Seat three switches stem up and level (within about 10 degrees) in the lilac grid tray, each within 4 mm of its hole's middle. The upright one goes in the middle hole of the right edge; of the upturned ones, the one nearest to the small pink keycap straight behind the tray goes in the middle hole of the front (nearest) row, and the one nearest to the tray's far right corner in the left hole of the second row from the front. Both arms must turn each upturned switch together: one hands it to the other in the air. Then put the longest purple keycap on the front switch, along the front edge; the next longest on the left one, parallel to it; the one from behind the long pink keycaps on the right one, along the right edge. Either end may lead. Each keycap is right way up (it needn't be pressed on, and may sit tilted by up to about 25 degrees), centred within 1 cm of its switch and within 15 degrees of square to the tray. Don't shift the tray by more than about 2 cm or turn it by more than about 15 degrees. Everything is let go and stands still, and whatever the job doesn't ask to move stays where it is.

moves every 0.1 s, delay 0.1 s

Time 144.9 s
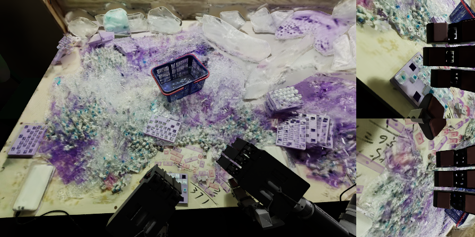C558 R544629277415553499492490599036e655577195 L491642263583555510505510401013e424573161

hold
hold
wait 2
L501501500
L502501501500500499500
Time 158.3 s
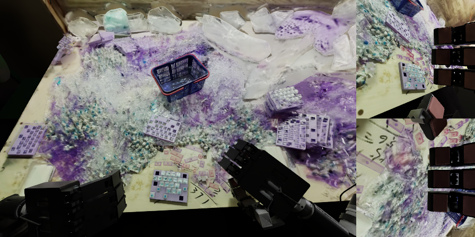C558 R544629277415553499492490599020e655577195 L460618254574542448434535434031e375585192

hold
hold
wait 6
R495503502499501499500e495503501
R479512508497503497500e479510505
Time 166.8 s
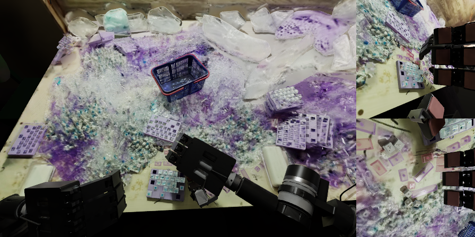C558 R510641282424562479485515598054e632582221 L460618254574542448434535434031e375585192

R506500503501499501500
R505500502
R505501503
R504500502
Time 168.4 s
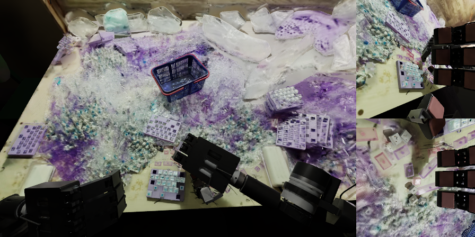C558 R514644284424561479484514598039e633583218 L460618254574542448434535434031e375585192

R500502500
R500502500
hold
hold
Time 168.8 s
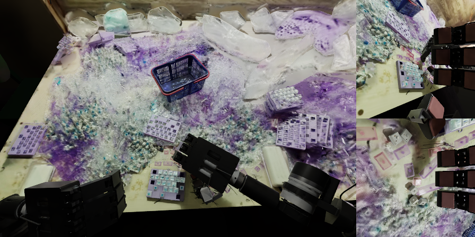C558 R514645284424561479484514598039e633583218 L460618254574542448434535434031e375585192

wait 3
R500503500
R500504500
R500504500
R499504500
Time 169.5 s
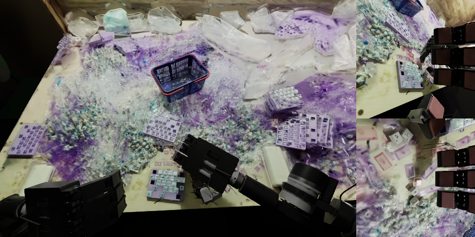C558 R514646284424561479484514598039e632583218 L460618254574542448434535434031e375585192

R499503500
R500502500
R500502500e496502493
R500503500e496502492
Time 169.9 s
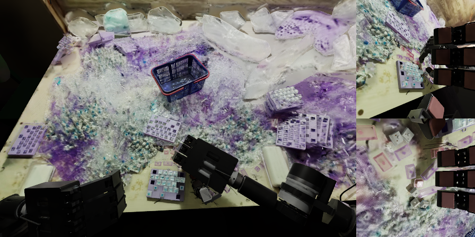C558 R513647284424561478484514598039e631583218 L460618254574542448434535434031e375585192

R500502501
hold
R500501500
R500502500
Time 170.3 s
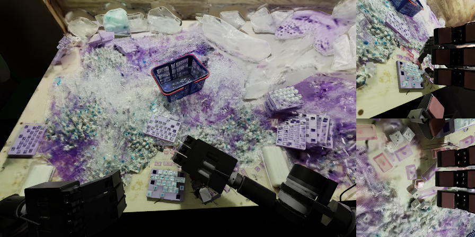C558 R513648284424561479484514598039e630584216 L460618254574542448434535434031e375585192

R500502500
R500502500
R500502500
Re496502494
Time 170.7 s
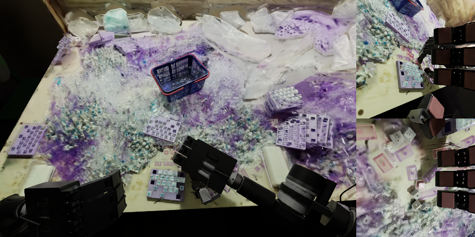C558 R513649284424561479484514598039e630584216 L460618254574542448434535434031e375585192

R500502500e496502493
R500502500
hold
hold
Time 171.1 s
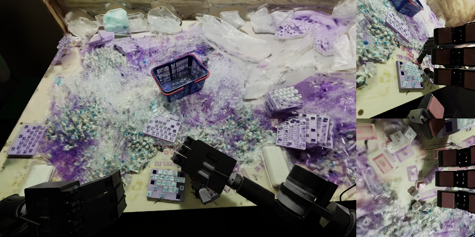C558 R513650284424561479484514598039e628584214 L460618254574542448434535434031e375585192

hold
hold
hold
R501501500
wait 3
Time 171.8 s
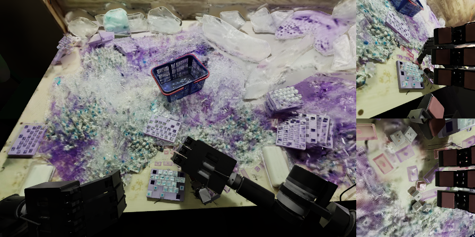C558 R513650284424561479484514598039e628584214 L460618254574542448434535434031e375585192

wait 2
R497501501
R494501501
R493500500
R494500500
R495500500
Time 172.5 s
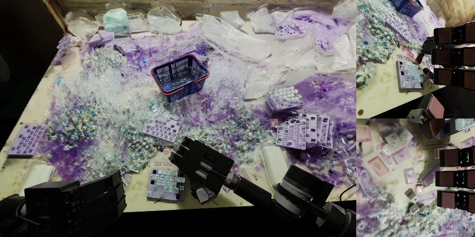C558 R511650284424561479484514598038e626585214 L460618254574542448434535434031e375585192

R498500500
hold
R500498500
R500496500
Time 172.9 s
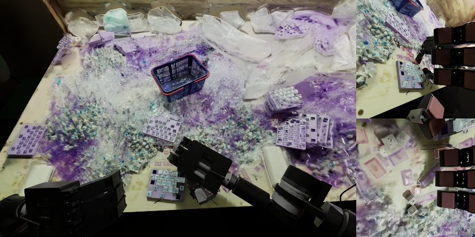C558 R510650284424561479484514598038e626585214 L460618254574542448434535434031e375585192

R500493500
R500491501
R499490501e502500498
R499490500e502500497
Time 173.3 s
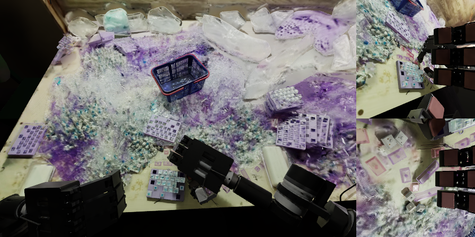C558 R510647284424561478484515598038e627584215 L460618254574542448434535434031e375585192

R500494500
hold
hold
hold
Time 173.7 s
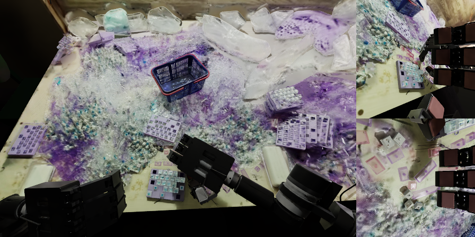C558 R510645284424561479484514598038e628584214 L460618254574542448434535434031e375585192

R500500500500500500483
R500500500500500500483
hold
hold
hold
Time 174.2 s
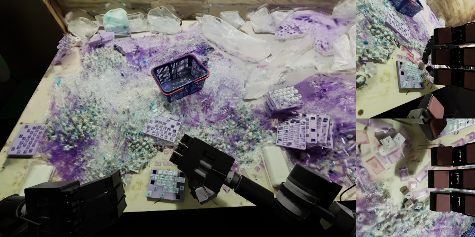C558 R510645284424561479484514598021e628584214 L460618254574542448434535434031e375585192

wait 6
R502501504501500499500
R503502508502500498500
R503502509502500498500
R502501507502499498500
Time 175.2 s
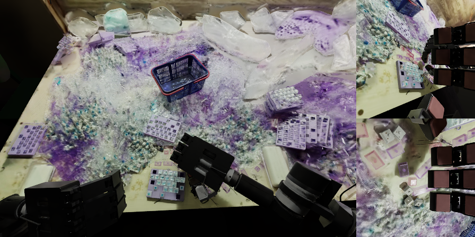C558 R511646286425563480484513598021e628584215 L460618254574542448434535434031e375585192

R502501506
R502501507501500499500
R502501506502500498500
R502501505
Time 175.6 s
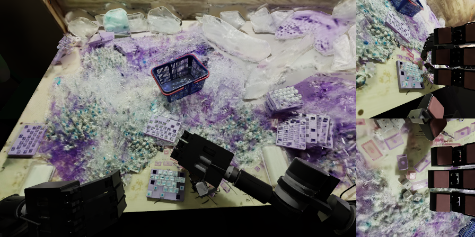C558 R512646289426565481484511598021e628584218 L460618254574542448434535434031e375585192

R501501504
R501501504501500499500
R501501503
R501501503501500499500
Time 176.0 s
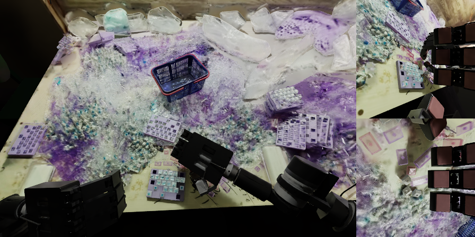C558 R513647291427566482484509598021e627584219 L460618254574542448434535434031e375585192

R501501503
R501500503
R501500502501500499500
R501501502e497501497
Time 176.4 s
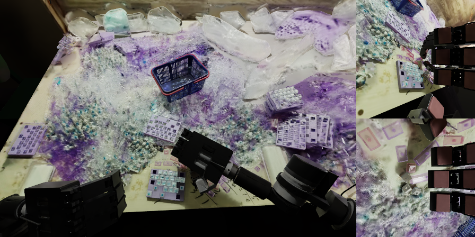C558 R513647292428567482484508598021e627584219 L460618254574542448434535434031e375585192

R500501502
R500500502
R501500502500500499500
R501500502
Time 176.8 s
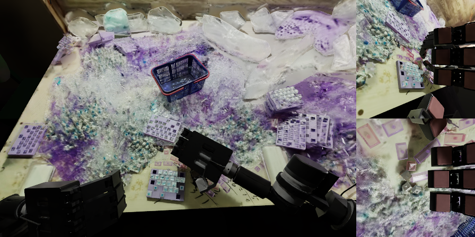C558 R513647293429568483484508598021e627584219 L460618254574542448434535434031e375585192

R500500502
R500501502501500499500
R501500503
R501500502
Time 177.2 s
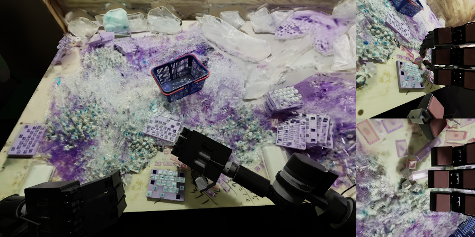C558 R513647294430569483484507598021e626584220 L460618254574542448434535434031e375585192

Re497501496
Re497501495
hold
hold
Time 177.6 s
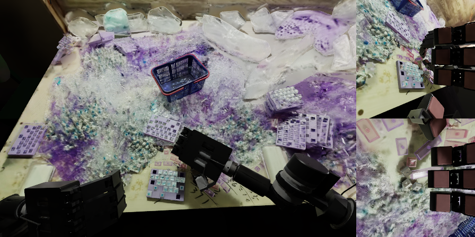C558 R514647295430569483484507598021e626584219 L460618254574542448434535434031e375585192

hold
hold
hold
hold
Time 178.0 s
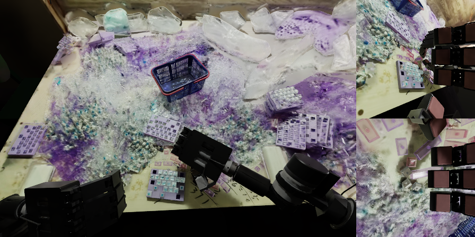C558 R514647295430569483484507598021e626584219 L460618254574542448434535434031e375585192

hold
R500502501
R500504501
R500504500
R500504500
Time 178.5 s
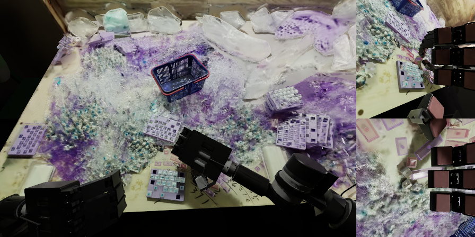C558 R514648295430569483484507598021e625584218 L460618254574542448434535434031e375585192

R500504500
R500503500
R500503500
R500503500
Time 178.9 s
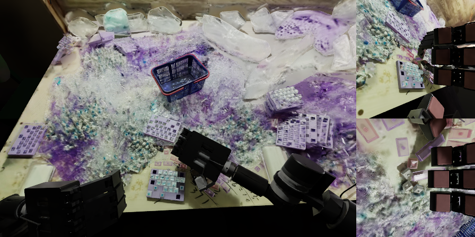C558 R514650295430569483484507598021e624584218 L460618254574542448434535434031e375585192

R500502500
R500501500
R500502500
R500503500
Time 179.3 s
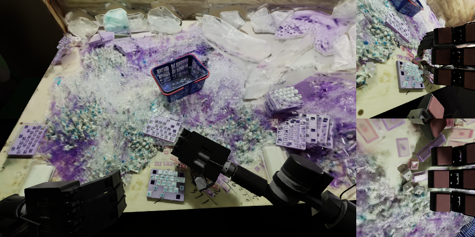C558 R514651295430569483484507598021e623584217 L460618254574542448434535434031e375585192

R500503500
R500502500
R500502500
R500502500e495502494
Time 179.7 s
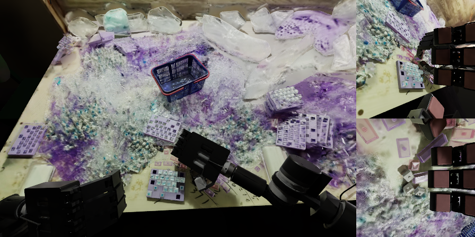C558 R513652295430569483484507598021e622585217 L460618254574542448434535434031e375585192

R500503500e494502494
R500502500
hold
hold
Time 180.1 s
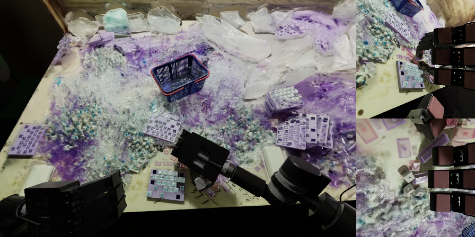C558 R513652295430569483484507598021e620585214 L460618254574542448434535434031e375585192

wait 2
R501500499500507500500
R501500498500515500500
R499501494499517501500
R499502494499517501500
R499501494499518501500
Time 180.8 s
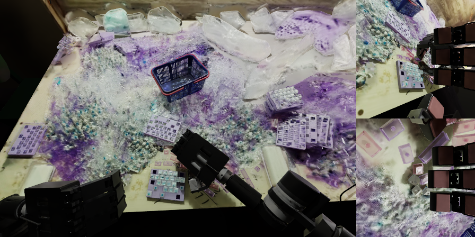C558 R514652295428570500505506600021e608586199 L460618254574542448434535434031e375585192

R499501494499518501500
R499502495498510501500
R498501496498502502500
R500498500
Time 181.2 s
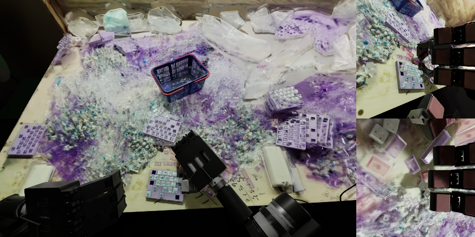C558 R514653293429569512524507597021e591583186 L460618254574542448434535434031e375585192

R500496500
R500493500
R501491500
R501491501
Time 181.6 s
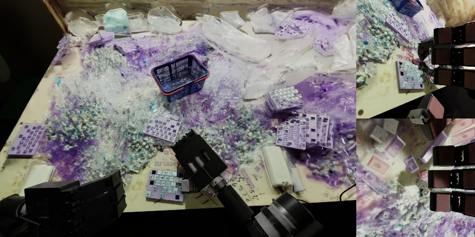C558 R514650293429569512524507597021e592583185 L460618254574542448434535434031e375585192

R500491501
R500495500
hold
hold
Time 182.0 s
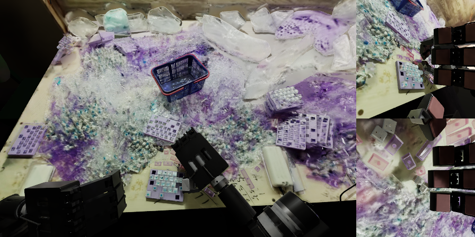C558 R514648293429569512524507597021e594583184 L460618254574542448434535434031e375585192

hold
R500500500500500500529
R500500500500500500529
R500500500500500500507
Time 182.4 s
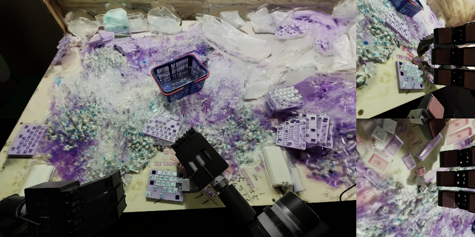C558 R514648293429569512524507597046e594583184 L460618254574542448434535434031e375585192

hold
hold
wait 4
R500500500500500500486
R500500500500500500486
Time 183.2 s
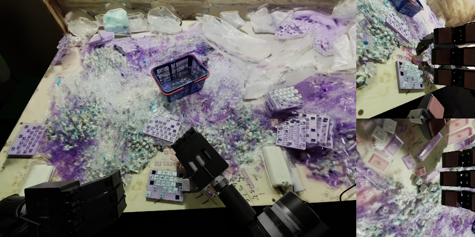C558 R514648293429569512524507597041e594583184 L460618254574542448434535434031e375585192

hold
hold
hold
hold
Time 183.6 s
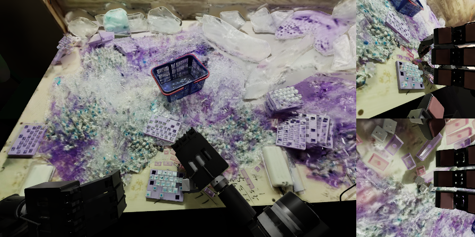C558 R514648293429569512524507597035e594583185 L460618254574542448434535434031e375585192

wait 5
R500500501501499500500e501500501
R499500502503498502500e501501503
R498501503505497504500e502501504
R499501503506497505500e503501506
R501500503507497506500e503501507
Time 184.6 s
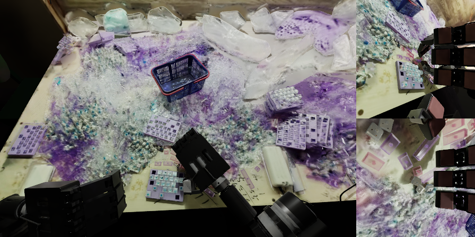C558 R513648294425565514520502598035e595583186 L460618254574542448434535434031e375585192

R503499503508497506500e503501507
R505497503507498506500e503501506
R505497502506499505500e502501505
R504498501504500502500e501500503
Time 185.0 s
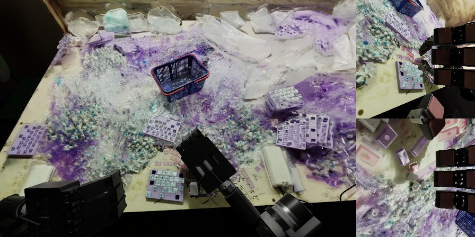C558 R515646295419556518517493598035e596584188 L460618254574542448434535434031e375585192

Re501500501
hold
hold
hold
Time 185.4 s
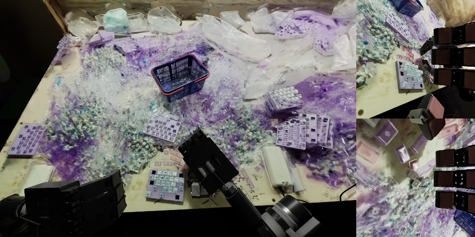C558 R515646295418555519517491598035e596584189 L460618254574542448434535434031e375585192

hold
R500501499
R500502499
R500503500
R500503500500501500500
R500502499
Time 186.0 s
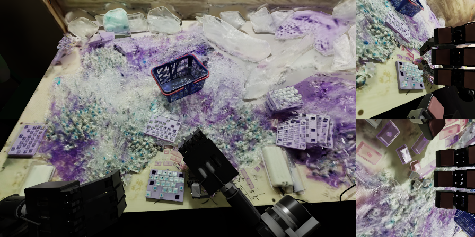C558 R516647295419555519517491598035e596584189 L460618254574542448434535434031e375585192

R499502499500501501500
hold
R500501500
R500502500
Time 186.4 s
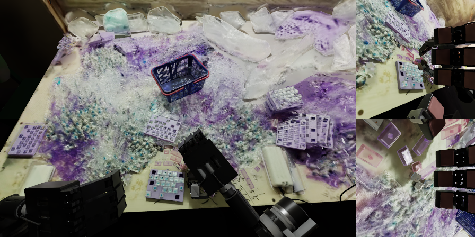C558 R515648295418554520519491598035e595584190 L460618254574542448434535434031e375585192

R500503500
R500502500
R500502500
R499502499
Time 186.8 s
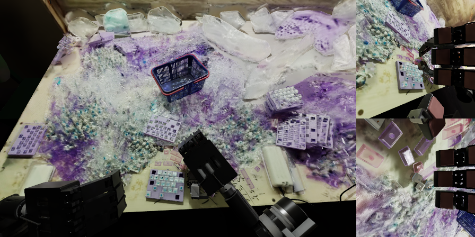C558 R516649295418554520519491598035e594584190 L460618254574542448434535434031e375585192

R499502500
R500502500
R500502500
R500502500
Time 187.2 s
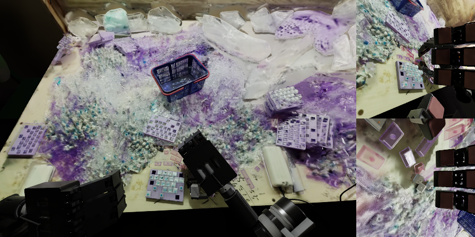C558 R515650295418554520519491598035e594584191 L460618254574542448434535434031e375585192

R500502500
R500502500
R500502500
R500502500
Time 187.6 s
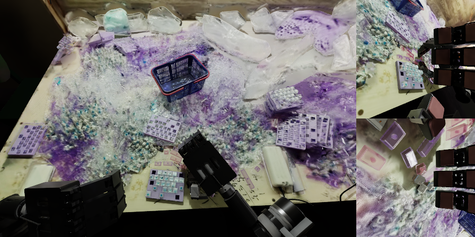C558 R515651295418554520519491598035e594584192 L460618254574542448434535434031e375585192

R500502500
R499502500
hold
R500501500
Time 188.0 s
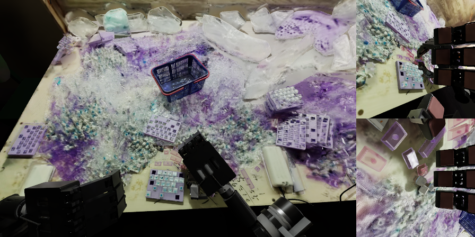C558 R515651295418554520519491598035e593584193 L460618254574542448434535434031e375585192

hold
hold
R500501500
hold
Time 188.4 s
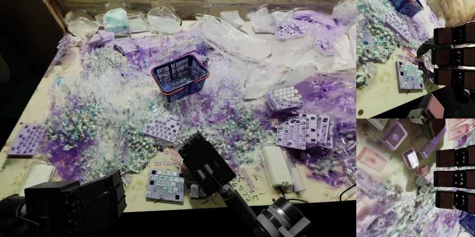C558 R515652295418554520519491598035e593584193 L460618254574542448434535434031e375585192

R500501500
hold
R500501500
R500502500
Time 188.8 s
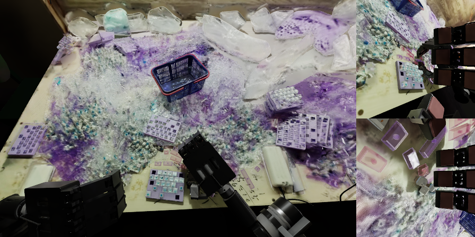C558 R515652295418554520519491598035e593584193 L460618254574542448434535434031e375585192

hold
R500500500
hold
hold
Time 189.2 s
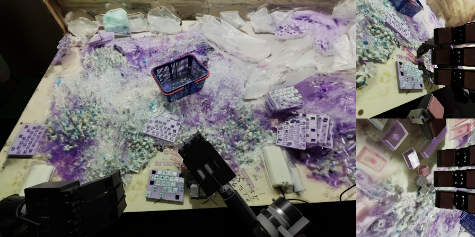C558 R515652295418554520519491598035e593584194 L460618254574542448434535434031e375585192

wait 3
R500500501
R500500502
R500501501500500500483
R500503500500500500483
hold
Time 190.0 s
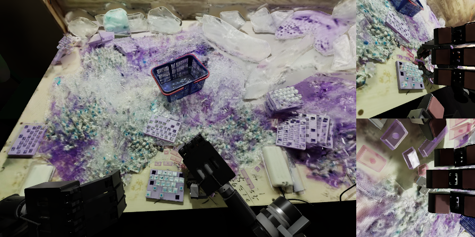C558 R515653295418554520519491598018e593584194 L460618254574542448434535434031e375585192

hold
R500500500
hold
hold
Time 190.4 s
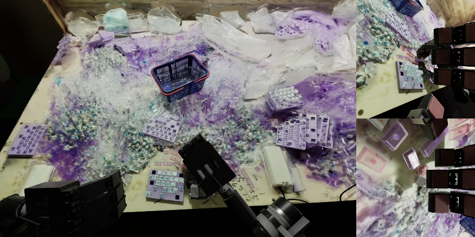C558 R515652295418554520519491598018e593584193 L460618254574542448434535434031e375585192

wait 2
R500498500
R500496500
R500489500
R500482500
